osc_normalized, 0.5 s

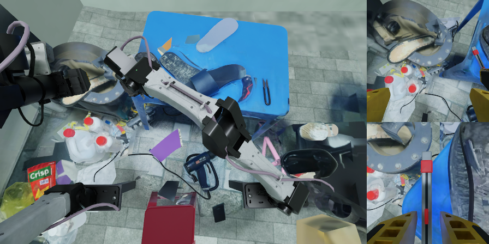R 402 170 24, 39 27 -88, 51 -86 -4, 25. L 328 333 180, 57 12 -81, 20 -98 0, 93. Camera 85 -1 609, 28 -1 -96, -1 -100 1

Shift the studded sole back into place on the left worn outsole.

[-0.001, -0.011, 0.378, 0.095, -0.084, -0.003, 0.47, 0.000, 0.000, 0.000, 0.000, 0.000, 0.000, -0.99]
